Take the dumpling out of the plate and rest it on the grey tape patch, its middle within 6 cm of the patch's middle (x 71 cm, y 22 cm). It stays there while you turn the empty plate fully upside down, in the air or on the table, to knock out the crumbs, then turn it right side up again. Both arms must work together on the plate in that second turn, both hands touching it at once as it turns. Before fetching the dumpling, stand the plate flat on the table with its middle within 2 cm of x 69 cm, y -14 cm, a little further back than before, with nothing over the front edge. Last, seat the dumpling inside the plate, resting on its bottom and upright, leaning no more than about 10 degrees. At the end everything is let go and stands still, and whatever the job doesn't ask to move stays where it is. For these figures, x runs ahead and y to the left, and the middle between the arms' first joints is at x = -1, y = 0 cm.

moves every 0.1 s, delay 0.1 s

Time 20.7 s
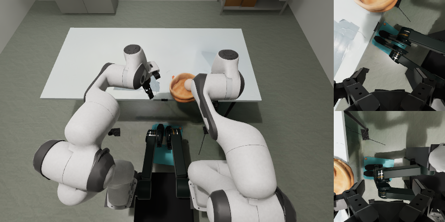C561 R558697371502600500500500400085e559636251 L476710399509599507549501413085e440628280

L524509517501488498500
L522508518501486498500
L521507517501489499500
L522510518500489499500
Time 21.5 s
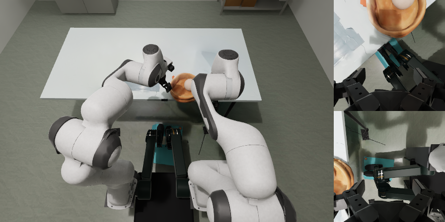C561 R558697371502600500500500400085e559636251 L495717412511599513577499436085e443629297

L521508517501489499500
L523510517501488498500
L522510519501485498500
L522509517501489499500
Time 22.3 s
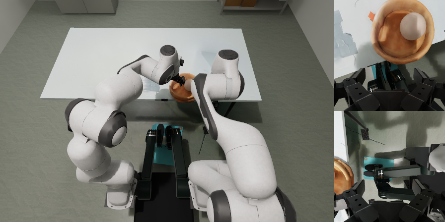C561 R558697371502600500500500400085e559636251 L514725426511597520595496468085e445633316

L522511520501490499500
L526513522501490499500
L518510514501494499500
L516509514501496500500
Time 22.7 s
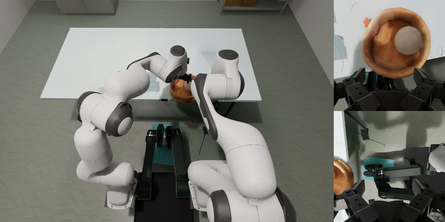C561 R558697371502600500500500400085e559636251 L524730433510597522598494481085e448639327

L516509517501495500500
L526514520500495500500
L519513513499497500500
L510507511
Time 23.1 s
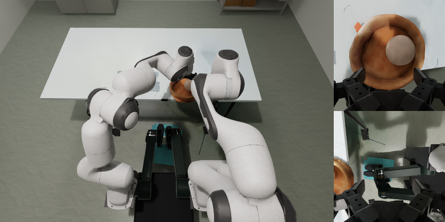C561 R558697371502600500500500400085e559636251 L532735438509597523599494486085e453645335

L507503510
L513508510
L512510509
L506505506
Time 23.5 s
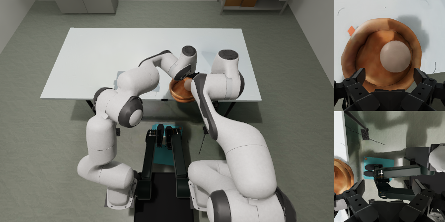C561 R558697371502600500500500400085e559636251 L537737442509597523599494487085e455649339

L503501504
L504502504
L506505505
L505506506
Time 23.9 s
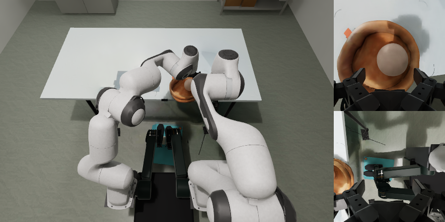C561 R558697371502600500500500400085e559636251 L539738444509597523599494487085e457651341

L505504505
L504503504
L502502502
hold
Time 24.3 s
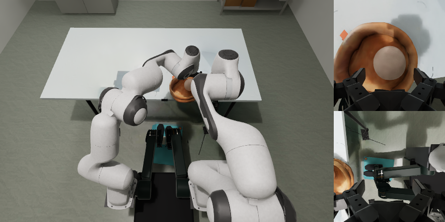C561 R558697371502600500500500400085e559636251 L541740445509597523599494487085e458653343

hold
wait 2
L501512505500499500500
L502523509
L503520508
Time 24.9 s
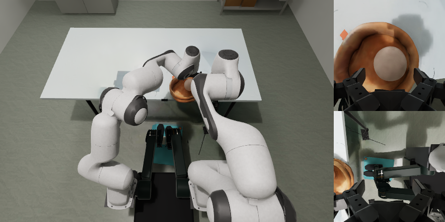C561 R558697371502600500500500400085e559636251 L540742446508597523599494488085e459654344

L503516505
L501511502
L502516502
L502514502
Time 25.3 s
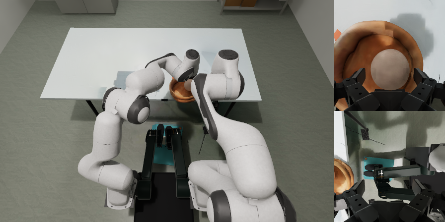C561 R558697371502600500500500400085e559636251 L541749448508597523599494488085e461658346

L501509502
L500505501
L500508500
L501509500
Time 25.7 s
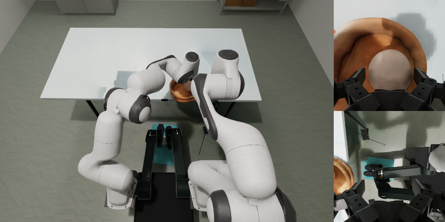C561 R558697371502600500500500400085e559636251 L542753448508597523599494488085e461660348

L501505501
L501504501
L501506500
L501509500
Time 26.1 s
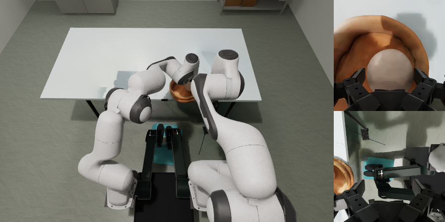C561 R558697371502600500500500400085e559636251 L542756448508597523599494488085e462661348

L500506501
L500501501501499500460
L500499501500499500460
L500500500500500500460
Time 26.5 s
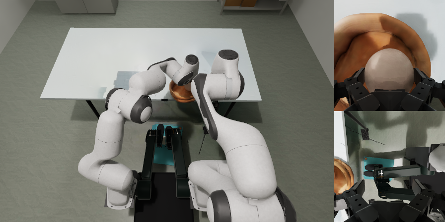C561 R558697371502600500500500400085e559636251 L542757448509597523599494488079e462662349

L499502500500500500460
L499502500500500500460
L499502500500500500460
L499501500500500500460
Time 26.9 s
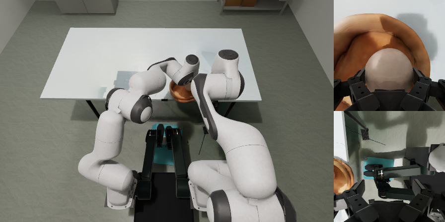C561 R558697371502600500500500400085e559636252 L542757448508597524599494488075e462661348

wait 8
R501506512500501500500 L499489500
R503512523499503501500 L499478500
R505518533497507502500 L493466501
R505518535496511504500 L488461501
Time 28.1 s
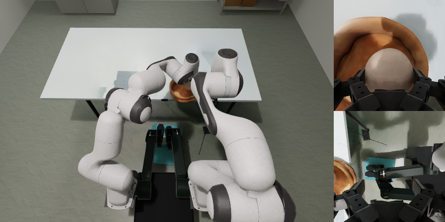C561 R559700376502600499497499400085e558634256 L541753449508597524599494489074e461660347

R503512528497510503500 L487471501
R501509521497510503500 L480480502
R501509518497511504500 L475484503
R502509517497510504500 L473483503
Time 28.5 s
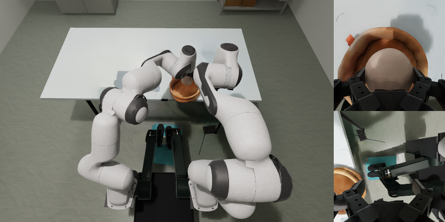C561 R560706387496600494482494402085e558629271 L534742450508597524599495489074e458654344

R503510518496511504500 L472486504
R501508517496512504500 L472493503
R501507516497511504500 L472496504
R502508515496511503473 L469495506
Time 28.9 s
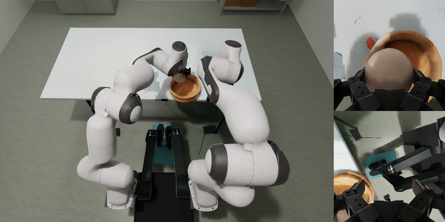C561 R561710394489599491466488407085e559628281 L521739453508597523599495489074e452650342

R501509516496512504473 L470495504
R500509516496511504476 L472497504
R502509516496511504486 L470498505
R502508516496512503495 L470499505
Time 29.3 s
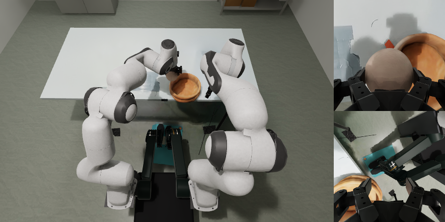C561 R562714400482598488452481414060e560628290 L508738456508597523599494489074e447648340

R501508516497511503500 L471498504
R501509516497511504500 L471499505
R501509516497512504500 L470499505
R502509515496511504500 L471500505
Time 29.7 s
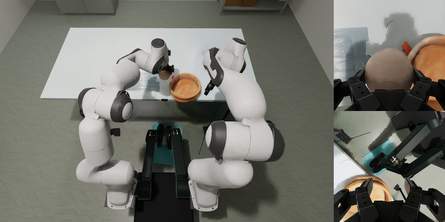C561 R563717406475596488439475425058e561628298 L495739458508597523599494489074e443646339

R502510516496511504500 L470500505
R501510517496512504500 L471501505
R502508516497510504500 L473501505
R501509516497510504500 L471502506
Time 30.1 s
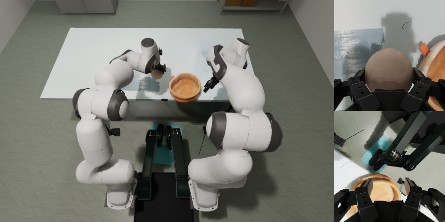C561 R564721412468594487429467437058e562630306 L481741461508597523599494489074e439645339

R501510516496512504500 L471502506
R501510515496511503500 L472502505
R502510516497511503500 L471504506
R501510517497512504500 L472505506
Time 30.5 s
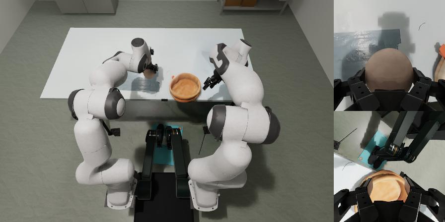C561 R564725418462592488422461451058e564632313 L468743464508597523599494489074e436646340

R502510515497511504500 L473505507
R502511516496511504500 L472507507
R501511517496512504500 L473508507
R501510516497511504500 L475509507
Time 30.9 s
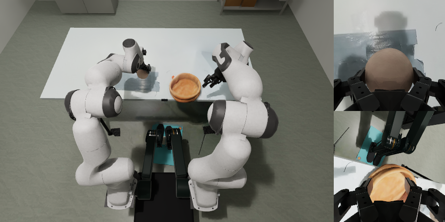C561 R565729424455589491417455467058e565634319 L456746466508597523599494489074e432647341

R502513517497512504500 L476514507
R502514520496514504500 L478518506
R502512516497510503500 L485515505
R502516520497509503500 L492513504
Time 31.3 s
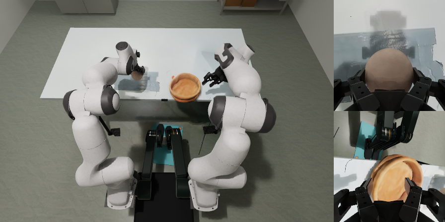C561 R566734431449586496415449485058e567637326 L445754468508597523599494489074e429650344

R502517523497511504500 L498510503
R503519525497510504500 L498511503
R504519520498505502500 L498511503
R502512516 L500507502
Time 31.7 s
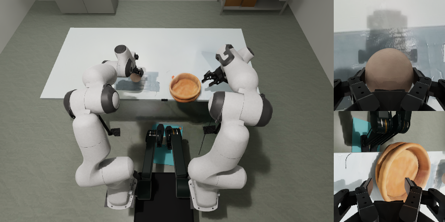C561 R567742439445583499417445498058e569642334 L442759469508597523599494489074e427652347

R500509514500502500500 L503504501
R500510511 L502504501
R501508507 L501502501
R501505506 L501501502
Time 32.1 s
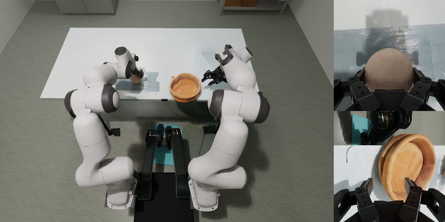C561 R567745444445583500417445500058e570646338 L442762469509597523599494489074e427653348

R500504506 L502500502
R500506506 L502501502
R500507507 L502502502
R501506507 L502502502
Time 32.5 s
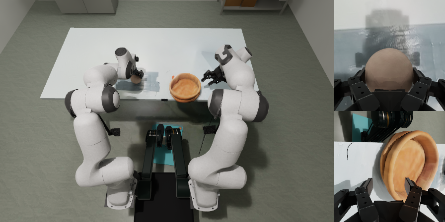C561 R568747446445583500417445500058e570647340 L442763469509597523599494489074e427654348

R501505506 L502502501
R500503503 L502501501500501500514
L502500501500501500510
L502500501500501500510
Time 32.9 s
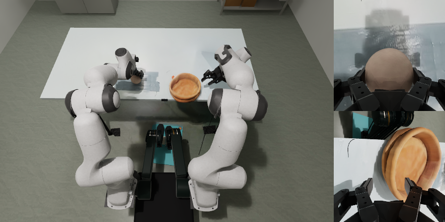C561 R568749448445583500417445500058e570649342 L442764469509597523599494488077e427654348

L502499502500500500506
L501498502
L501498501
hold
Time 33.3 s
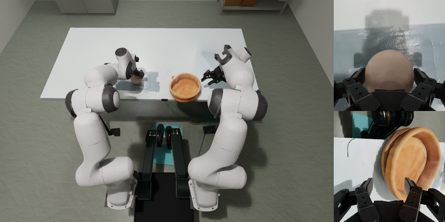C561 R568749448444583500417444500058e570649342 L442764469509597523599494488085e427654348

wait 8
L500487500
L499474500
L506457495
L513453489
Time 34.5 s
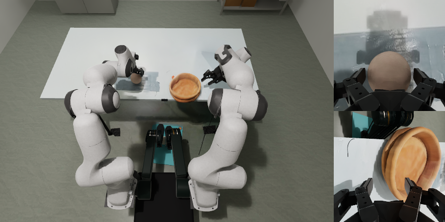C561 R568749448444583500417444500058e570649342 L443757469508597524599494488085e428652346

L524468484498499496500
L528484482496498493500
L529493482496498492500
L529493483495497491473
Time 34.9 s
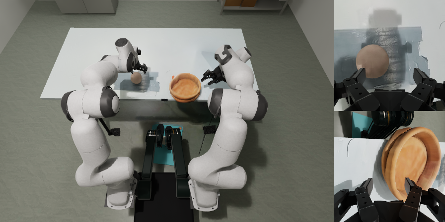C561 R568749448444583500417444500058e570649342 L452745463514597520599488490085e430645339

L531492480494496489473
L525496484494497490476
L524500486495497489485
L528500484494496488494
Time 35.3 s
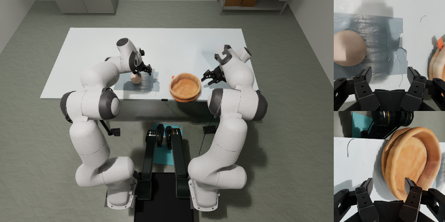C561 R568749448444583500417444500058e570649342 L464743456526596513597474497060e431644337

L526500485495497489500
L525500485494497490500
L527500485493496488500
L525501487494496489500
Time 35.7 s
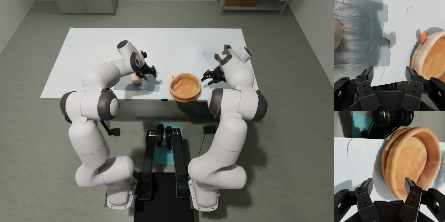C561 R568749448444583500417444500058e570649342 L475743450540591506591459506057e431643336

L526504489496496490500
L528506488496496490500
L530506488496497491500
L524507492497498494500
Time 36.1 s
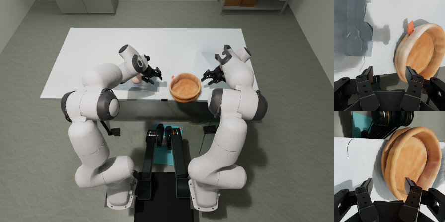C561 R568749448444583500417444500058e570649342 L487744444553585501584448514057e431643337

L518506496499499497500
L515506498
L513505498500499498500
L508503498
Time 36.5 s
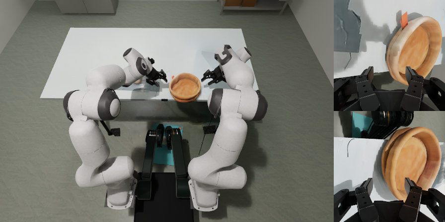C561 R568749448444583500417444500058e570649342 L494746442556583500582445516057e432644338

L504504500
L505504500
L508505500
L507505500
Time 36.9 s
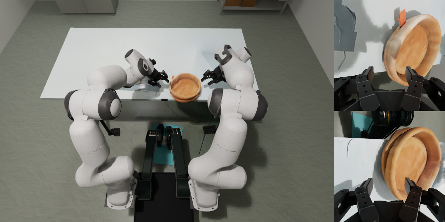C561 R568749448444583500417444500058e570649342 L497747441557582500581444517057e433645338

L506504501
L505503501
L503502501
hold
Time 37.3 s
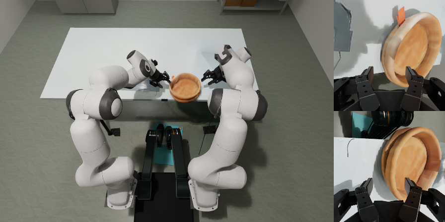C561 R568749448444583500417444500058e570649342 L499749441557582500581444517057e433645339

hold
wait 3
R494509499 L506510501
R488518498 L511519502
R489516498 L510517502
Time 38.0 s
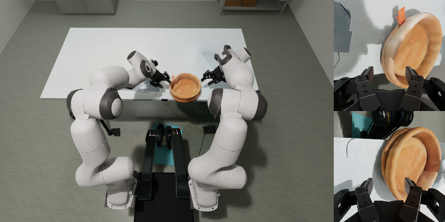C561 R567751447444583500417444500058e570649342 L501751441557582500581444517057e434646340

R491513499500501500500 L508513503
R493509500 L505508502
R492513499 L508512501
R494510500 L506510501
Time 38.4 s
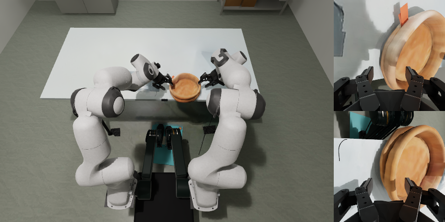C561 R563756447444583500417444501058e569650343 L504757442558582500581443517057e435649343

R496506500 L503505501
R497504500 L502503500
R495506499 L504506499
R495507500 L505507500
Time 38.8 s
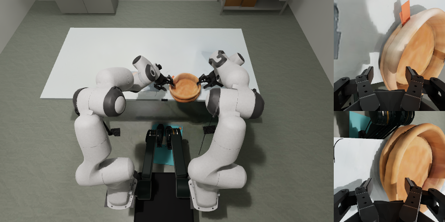C561 R561759447444583500417444501058e569651344 L506759442558582500581443517057e435650345

R496506500 L504506501
R497506500 L503505501
R496506500 L503506501
R497504500500500500460 L502504501500500501460
